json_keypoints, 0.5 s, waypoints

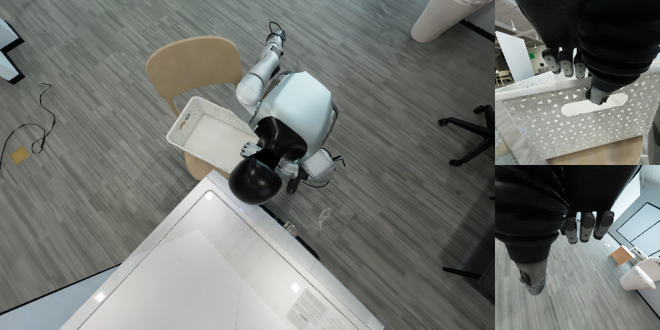R -460 -268 657, -21 35 -91, 78 63 6, 86, tips -17 -67 134, -18 -176 117, 3 -98 80, 17 -99 74, 32 -101 70. L 13 -106 567, 1 -28 -96, 4 -96 28, 2, tips -4 95 129, -6 110 124, 4 95 83, 18 96 80, 32 99 76. Camera 223 48 1355, -19 -15 -97, -58 82 -2
{"right": {"points": [-435.7, -310.1, 767.0, -501.6, -301.6, 654.0, -419.2, -235.3, 660.6], "thumb": [-17.1, -66.8, 134.0], "index": [-18.5, -175.9, 117.4], "middle": [3.1, -97.8, 80.2], "ring": [17.2, -99.0, 74.1], "little": [32.4, -101.3, 70.4]}, "left": {"points": [11.4, -72.6, 682.5, 13.3, -116.8, 570.4, 12.4, -95.3, 564.1], "thumb": [-4.4, 94.9, 129.5], "index": [-6.4, 109.8, 123.8], "middle": [4.0, 94.5, 83.0], "ring": [17.8, 96.3, 79.6], "little": [32.3, 98.7, 75.6]}}

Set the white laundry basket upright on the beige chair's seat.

{"right": {"points": [-435.7, -310.1, 767.1, -501.6, -301.7, 654.0, -419.2, -235.3, 660.6]}, "left": {"points": [8.6, -73.1, 685.8, 11.3, -135.5, 578.8, 10.0, -76.1, 561.9], "thumb": [-10.5, 83.5, 134.4], "index": [-9.3, 129.5, 132.4]}}
